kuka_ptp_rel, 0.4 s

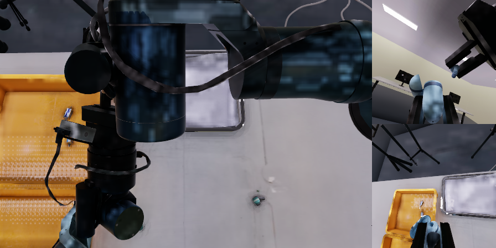R joints -118 -38 67 -101 -59 79 8, 442 88 431, 62 26 -74, 6 -95 -29, 16. L joints -22 20 -30 -96 47 -51 105, 419 115 358, 81 -9 58, -37 -85 39, 23. Camera 131 -6 860, 39 -1 -92, -1 -100 0

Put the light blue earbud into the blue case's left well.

R: GRIP(9.2)
L: PTP_REL {A1 -1.13, A2 -0.94, A3 0.90, A4 2.90, A5 -7.79, A6 -1.60, A7 8.28}
L: GRIP(0.0)
